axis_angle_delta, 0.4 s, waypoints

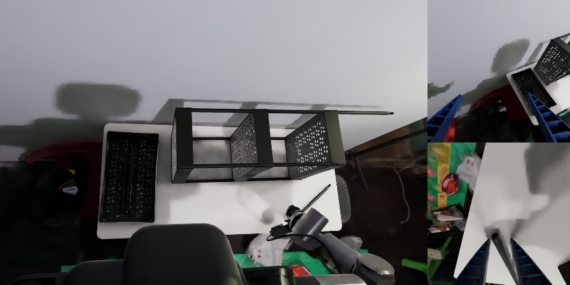R 161 -544 16, 12 -28 -95, 92 40 0, 31. L 243 420 545, 77 -30 -56, -37 -93 -2, 101. Camera 147 1 1196, 26 -18 -95, -3 -98 18

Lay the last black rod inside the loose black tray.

right position: 5.8 -8.1 0.6; rotation: 0.17 -0.05 0.98 15.3; gripper: 3.2
